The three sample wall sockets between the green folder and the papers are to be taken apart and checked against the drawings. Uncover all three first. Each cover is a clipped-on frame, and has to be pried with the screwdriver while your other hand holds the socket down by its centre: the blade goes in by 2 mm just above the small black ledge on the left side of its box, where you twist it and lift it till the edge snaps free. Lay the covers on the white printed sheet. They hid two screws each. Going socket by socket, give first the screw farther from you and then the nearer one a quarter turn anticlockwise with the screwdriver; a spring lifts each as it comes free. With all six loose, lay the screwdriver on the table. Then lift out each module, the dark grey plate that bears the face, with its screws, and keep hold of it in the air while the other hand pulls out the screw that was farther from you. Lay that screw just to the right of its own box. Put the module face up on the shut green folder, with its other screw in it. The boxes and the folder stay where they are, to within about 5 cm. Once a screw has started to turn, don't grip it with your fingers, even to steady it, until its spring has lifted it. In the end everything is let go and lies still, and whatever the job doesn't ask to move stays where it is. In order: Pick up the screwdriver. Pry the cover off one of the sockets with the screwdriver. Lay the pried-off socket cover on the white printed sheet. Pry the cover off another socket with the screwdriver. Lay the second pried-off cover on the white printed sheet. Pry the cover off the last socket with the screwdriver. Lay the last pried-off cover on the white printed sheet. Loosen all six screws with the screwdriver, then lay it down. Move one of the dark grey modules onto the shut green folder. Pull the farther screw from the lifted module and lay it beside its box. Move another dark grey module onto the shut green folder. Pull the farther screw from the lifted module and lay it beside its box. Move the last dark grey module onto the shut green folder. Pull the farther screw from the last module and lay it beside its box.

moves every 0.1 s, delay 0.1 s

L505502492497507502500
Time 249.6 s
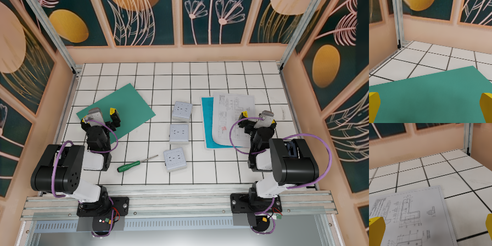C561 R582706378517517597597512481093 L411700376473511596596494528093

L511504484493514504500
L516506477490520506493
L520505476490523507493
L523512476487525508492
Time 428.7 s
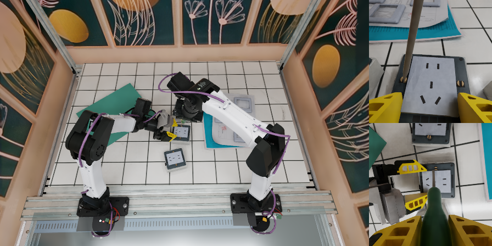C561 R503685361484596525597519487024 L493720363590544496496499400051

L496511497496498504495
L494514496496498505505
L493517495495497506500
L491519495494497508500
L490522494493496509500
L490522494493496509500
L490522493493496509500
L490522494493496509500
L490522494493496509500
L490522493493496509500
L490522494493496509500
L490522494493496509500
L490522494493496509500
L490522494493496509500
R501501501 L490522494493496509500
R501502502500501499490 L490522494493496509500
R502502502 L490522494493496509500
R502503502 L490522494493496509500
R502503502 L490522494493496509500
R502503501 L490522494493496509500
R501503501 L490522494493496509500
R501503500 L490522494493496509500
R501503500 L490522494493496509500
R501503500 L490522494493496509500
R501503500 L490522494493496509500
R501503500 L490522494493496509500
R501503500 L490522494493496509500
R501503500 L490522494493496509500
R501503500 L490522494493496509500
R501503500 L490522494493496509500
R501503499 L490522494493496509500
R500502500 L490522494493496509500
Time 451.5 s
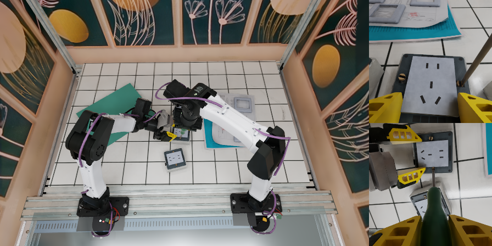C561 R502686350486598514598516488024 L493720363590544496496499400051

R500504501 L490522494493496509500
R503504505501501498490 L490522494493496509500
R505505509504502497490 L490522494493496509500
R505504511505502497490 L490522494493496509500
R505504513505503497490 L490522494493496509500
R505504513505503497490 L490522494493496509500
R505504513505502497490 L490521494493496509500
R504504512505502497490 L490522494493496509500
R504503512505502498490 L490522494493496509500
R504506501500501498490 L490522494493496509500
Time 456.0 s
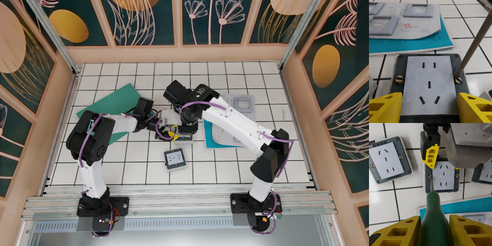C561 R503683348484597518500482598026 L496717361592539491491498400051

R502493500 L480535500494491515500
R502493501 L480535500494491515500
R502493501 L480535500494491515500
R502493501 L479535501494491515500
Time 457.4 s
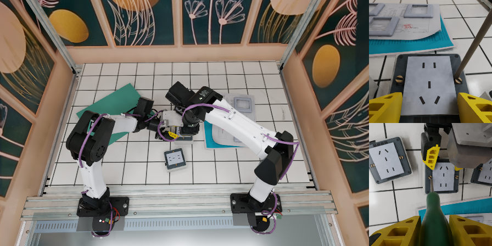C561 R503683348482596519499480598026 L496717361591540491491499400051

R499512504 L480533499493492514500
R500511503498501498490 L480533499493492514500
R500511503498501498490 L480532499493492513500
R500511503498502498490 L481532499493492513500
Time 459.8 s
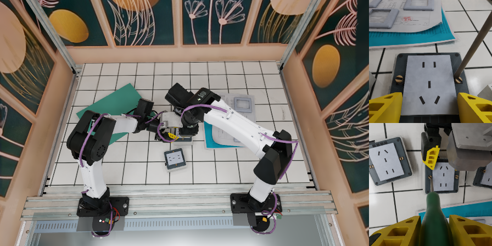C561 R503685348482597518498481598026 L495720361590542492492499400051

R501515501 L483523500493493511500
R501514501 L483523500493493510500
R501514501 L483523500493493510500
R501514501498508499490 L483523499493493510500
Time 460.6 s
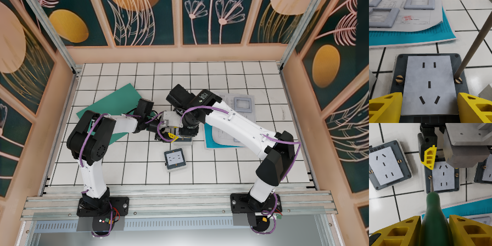C561 R503686348481596520509481598026 L495720361590543493492499400051

R501513501496529502490 L483523499493493510500
R501512500496529502490 L483522499493493510500
R502512500496529502490 L483522499493493510500
R502512500496529502490 L483522499493493510500
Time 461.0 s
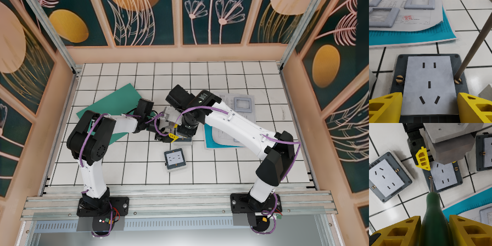C561 R503686348482596522535485593026 L495720361590543493492499400051

R502512499496529501490 L483522499493493510500
R501512499497522500490 L483522499493493510500
R501512499498514499490 L483522499493493510500
R501512499498508497490 L483522499493493510500
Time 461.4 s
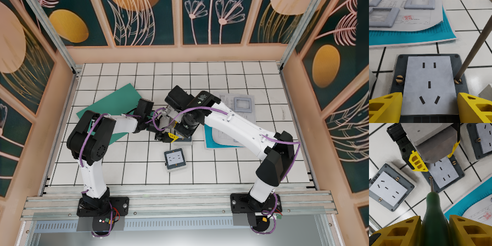C561 R503686348484596524555489583026 L495720361590543493493499400051

R501512499499505497490 L483522499493493510500
R501512499499504497490 L483523499493493510500
R501512499499503496490 L483522499493493510500
R502512499499502497490 L483522499493493510500
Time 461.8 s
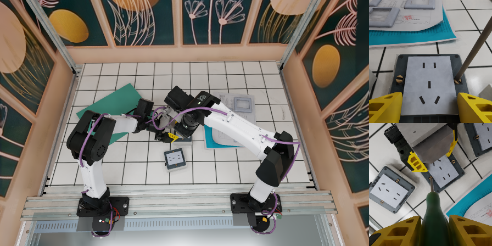C561 R503686348484596525559489580026 L495720361590543493493499400051

R502511499498501497490 L483522499493493510500
R502510499498500497490 L484522499494494510500
R502510499498500497490 L484522499494494509500
R502510500498500497490 L484522499494494509500
R501509497497504499490 L484522499494494509500
R499507495496508501490 L484522499494494509500
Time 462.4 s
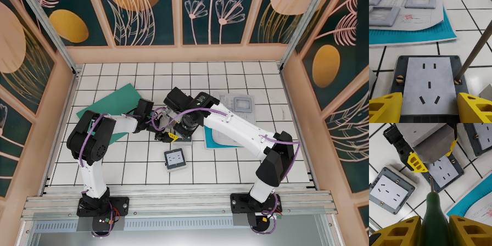C561 R502687348485596525560489579026 L495720362590543493493498400051

R498506493495510502490 L484522499494494509500
R497506492494512503490 L484522498494494509500
R495506492493513504490 L484522499494494509500
R496506492494510503490 L484522499494494509500
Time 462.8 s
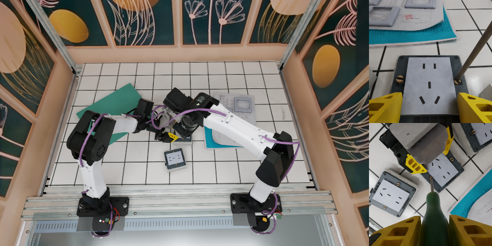C561 R502687348486595526568491573026 L495720362590543493493498400051

R495506492495506502490 L484522499494494509500
R495506492495502501490 L484522499494494509500
R495506492495500501490 L484522499494494509500
R495506493495499501490 L484522499494494509500
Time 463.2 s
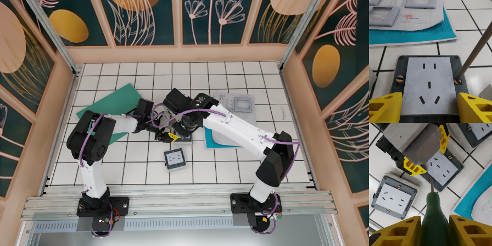C561 R502687348486595527574492567026 L495720362590543493493498400051

R495506493495499501490 L484522499494494509500
R495505493495498501490 L484522499494494509500
R495505493495498501490 L484522499494494509500
R496508493495498500490 L484522499494494509500
R498511492495499499490 L484522499494494509500
R497511491495491498490 L484522499494494509500
R496511490495483498490 L484522499494494509500
R496511489495476497490 L484522499494494509500
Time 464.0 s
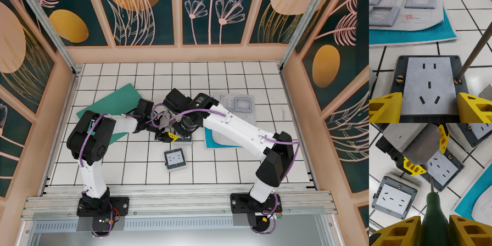C561 R502687348486595527573492568026 L495720362590543493493498400051

R497511488495472496490 L484522499494494509500
R497512487495470496490 L484522499494494509500
R498512486494469496490 L484522498494494509500
R500512486494469496490 L484522499494494509500
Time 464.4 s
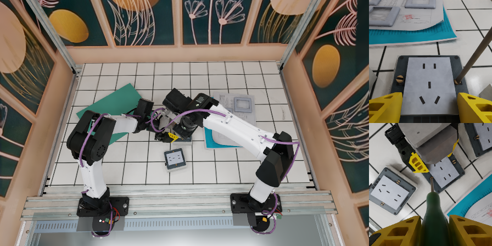C561 R502687348485595526557487581026 L495720362590543493493498400051

R502513486493469495490 L484522499494494509500
R503513487493469495490 L484522499494494509500
R505513487493469494490 L484522499494494509500
R506513486493470494490 L484522499494494509500
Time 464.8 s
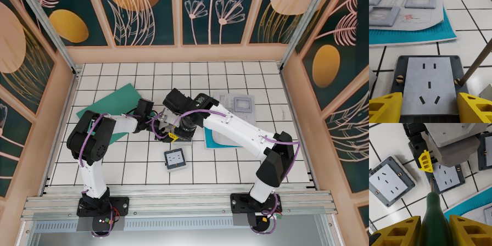C561 R501687347482596523533484593026 L495720362590543493493498400051

R507513486493470493490 L484522499494494509500
R509513486492470493490 L484522499494494509500
R510513486492470492490 L484522499494494509500
R511513486492471491490 L484522499494494509500
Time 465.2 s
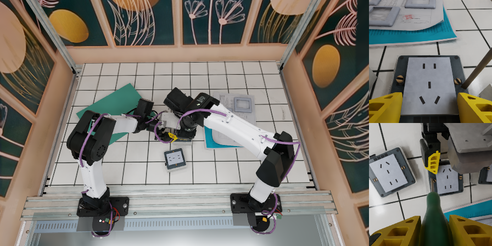C561 R501687346480596520509481598026 L495720362590543493493498400051

R512514485492471490490 L484522499494494509500
R514514485492471490490 L484522499494494509500
R515514486491471489490 L484522499494494509500
R516514486491478490490 L484522499494494509500
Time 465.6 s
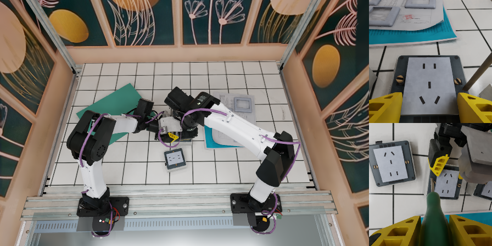C561 R501687346479596517484479596026 L495720362590543493493498400051

R515514487490485490490 L484522499494494509500
R515514487490491491490 L484522499494494509500
R515514487490495491490 L484522499494494509500
R516514487490496492490 L484522498494494509500
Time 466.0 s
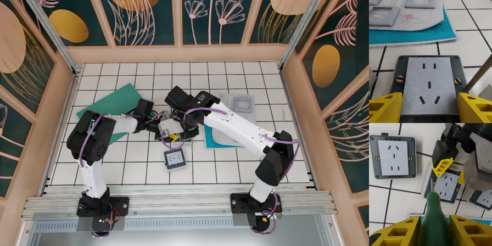C561 R501687346478596516471478593026 L495720362590543493493498400051

R516514487489497492490 L484522498494494509500
R516513487489497492490 L484522499494494509500
R516513487489497492490 L484522499494494509500
R515514487490498492490 L484522499494494509500
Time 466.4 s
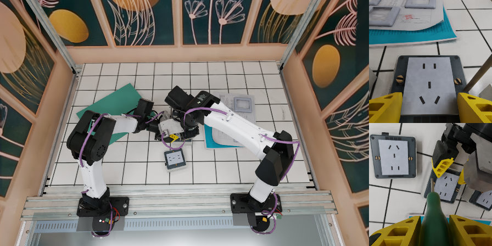C561 R501687346478596515470478593026 L495720362590543493493498400051

R515514487490498492490 L484522499494494509500
R508504493495499496490 L484522499494494509500
R501495499501500501490 L484522499494494509500
R502490498502500502490 L484522498494494509500
R504485498503500504490 L484522499494494509500
R506484501502508505490 L484522499494494509500
R508483504500515505490 L484522499494494509500
R509482507499522506490 L484522498494494509500
R510481509498525506490 L484522499494494509500
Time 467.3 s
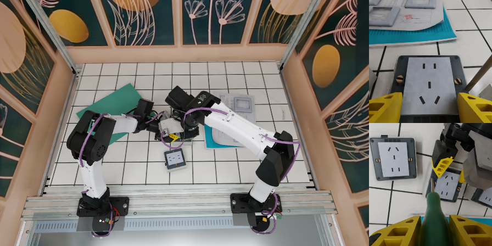C561 R501687345478596516480480596026 L495720362590543493493498400051

R511480510498527506490 L484522499494494509500
R512479513498528506490 L484522499494494509500
R513478515499529506490 L484522499494494509500
R512477516499529506490 L484522499494494509500
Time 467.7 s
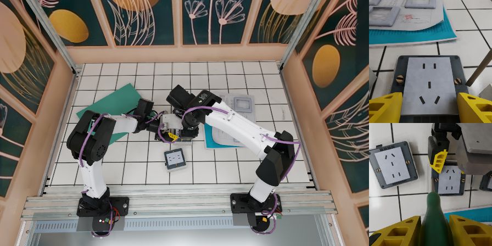C561 R502687346479597515501485599026 L495720362590543493493498400051

R510477517500529506490 L484522499494494509500
R509477518500529506490 L484522498494494509500
R509480518499529505490 L484522499494494509500
R510481518499529505490 L484522498494494509500
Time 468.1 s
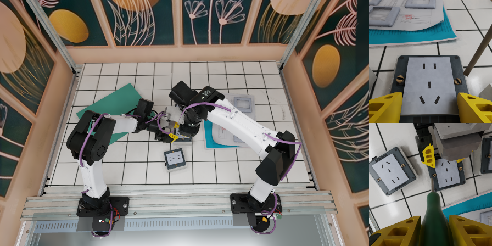C561 R504685348480597516527490596026 L495720362590543493493498400051

R511481518499530505490 L484522499494494509500
R511481518500530505490 L484522499494494509500
R511480518500530504490 L484522498494494509500
R511480519500529504490 L484522499494494509500
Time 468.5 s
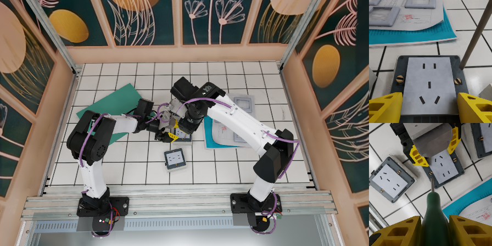C561 R505684350481597515552497585026 L495720362590543493493498400051

R508484516501525503490 L484522498494494509500
R506488513502521503490 L484522498494494509500
R504492510503514502490 L484522499494494509500
R502493508504509501490 L484522498494494509500
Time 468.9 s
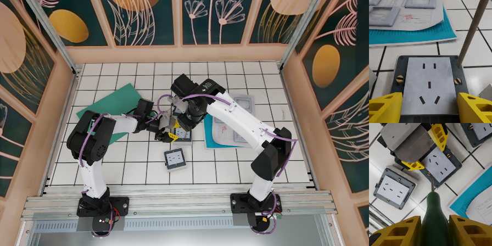C561 R506683352482597515570502572026 L495720362590543493493498400050

R501495508505505500490 L484522499494494509500
R502495508505503500490 L484522498494494509500
R503495508505502499490 L484522499494494509500
R502494508506501500490 L484522499494494509500
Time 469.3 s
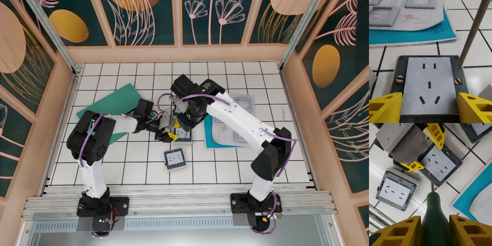C561 R506683352483597515574503568026 L495720362590543493493498400050

R502493509506501500490 L484522499494494509500
R502493509506501500490 L484522499494494509500
R501491510507500500490 L484522499494494509500
R501491509506500501490 L484522499494494509500
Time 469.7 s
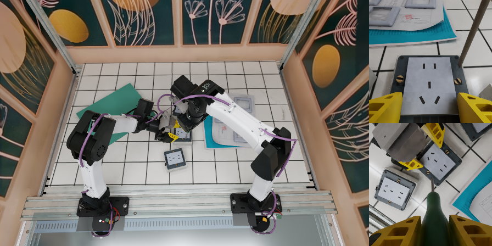C561 R506684352484598515574502567026 L495720362590543493493498400050

R500491508505500501490 L484522499494494509500
R499491506504500502490 L484522498494494509500
R499492504503500502490 L484522498494494509500
R499492503503500502490 L484522499494494509500
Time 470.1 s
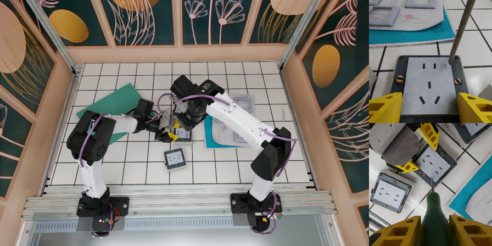C561 R507684353485597518574499567026 L495720362590543493493498400050

R499493502 L484522499494494509500
R499493501 L484522499494494509500
R499494500 L484522498494494509500
R500494500 L484522499494494509500
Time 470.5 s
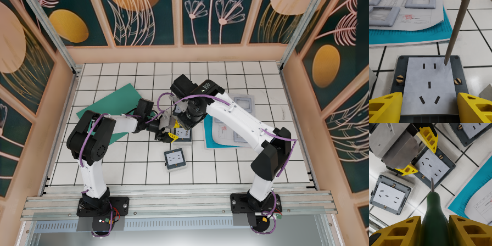C561 R506683354485597519575499567026 L495720362590543493493498400050

R500496499 L484522499494494509500
R501496499 L484522498494494509500
R501498499 L484522499494494509500
L484522499494494509500
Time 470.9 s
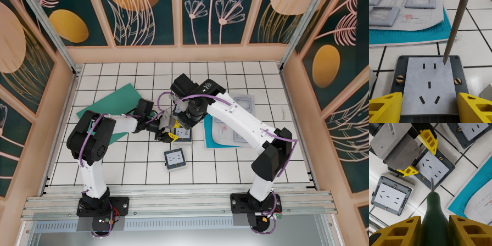C561 R506682354484597520575499567026 L495720362590543493493498400050

L484522499494494509500
L484522499494494509500
L484522498494494509500
R497502498499495499490 L484522498494494509500
R494503496499492498490 L484522499494494509500
R492503495498489498490 L484522499494494509500
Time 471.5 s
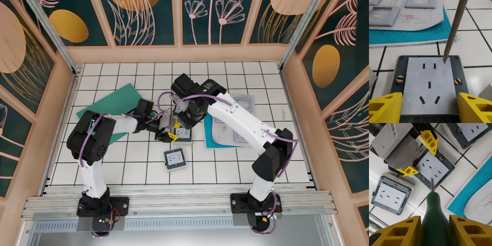C561 R506682354483596520574498568026 L495720362590543493493499400050

R492504494498490498490 L484522498494494509500
R491508493496487497490 L484522498494494509500
R490513492495484495490 L484522499494494509500
R491513493494486495490 L484522498494494509500
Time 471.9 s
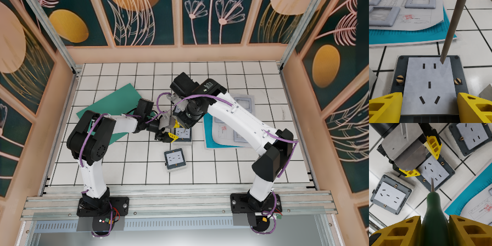C561 R505680354481596522567496574026 L495720362590543493493499400050

R493517492493490495490 L484522498494494509500
R496520490492494495490 L484522498494494509500
R497519490492496496490 L484522499494494509500
R497519489492497496490 L484522499494494509500
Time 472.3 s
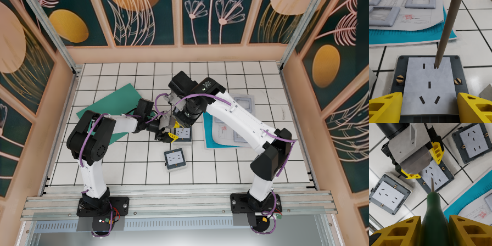C561 R503679355480595523561494579026 L495720362590543493493499400050

R498519490492498496490 L484522498494494509500
R498519490492498496490 L484522498494494509500
R498519490492498496490 L484522499494494509500
R498519490492498496490 L484522498494494509500
R499519491492498496490 L484522498494494509500
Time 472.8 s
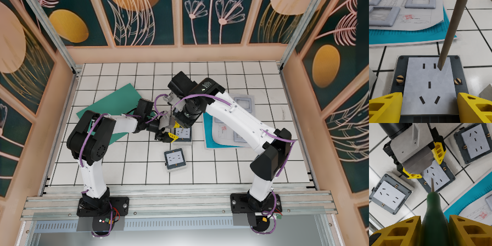C561 R503679354480596522560495580026 L495720362590543493493499400050

R501515493494499496490 L484522499494494509500
R503510495496500497490 L484522499494494509500
R503505497 L484522499494494509500
R501502498 L484522498494494509500
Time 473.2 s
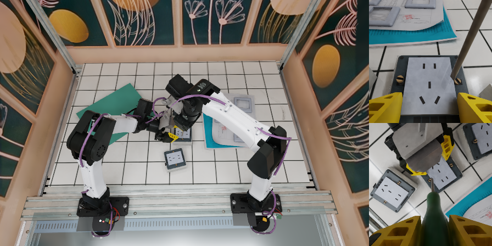C561 R502683353483597516559497581026 L495720362590543493493499400050

L484522498494494509500
L484522499494494509500
L484522499494494509500
L484522498494494509500
R500501500499500499490 L484522499494494509500
R500504498 L484522499494494509500
R499505498 L484522498494494509500
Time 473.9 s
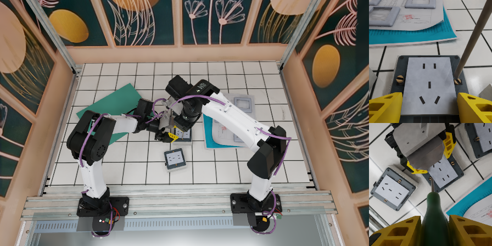C561 R502684352483597515559497581026 L495720362590543493493499400050

R499504498499499499490 L484522499494494509500
R499503500 L484522498494494509500
R499501501 L484522498494494509500
L484522499494494509500
